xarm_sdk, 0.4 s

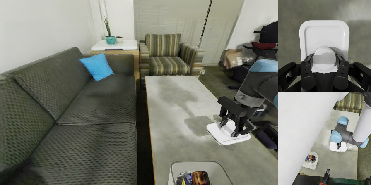R 641 -80 115, -1 0 -100, 100 4 -1, 47. Camera 385 371 529, 82 -14 -55, -17 -98 -1
arm.set_servo_cartesian([641.0, -80.0, 114.9, -179.5, -0.2, 92.3])
arm.set_gripper_position(467)

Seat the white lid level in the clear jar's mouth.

arm.set_servo_cartesian([566.9, 22.0, 220.3, -180.0, -0.3, 85.7])
arm.set_gripper_position(65)
